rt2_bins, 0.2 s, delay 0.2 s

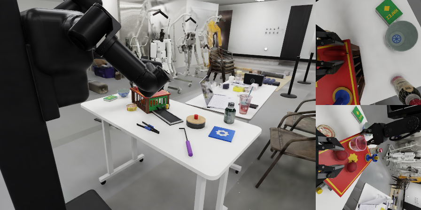R 522 85 209, 63 55 -55, 66 -75 0, 38. L 579 281 142, 0 0 -100, 91 -42 0, 39. Camera -326 -869 542, 66 66 -36, 70 -71 0

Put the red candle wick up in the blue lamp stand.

0 128 128 128 128 128 128 163 128 128 128 128 128 127 255
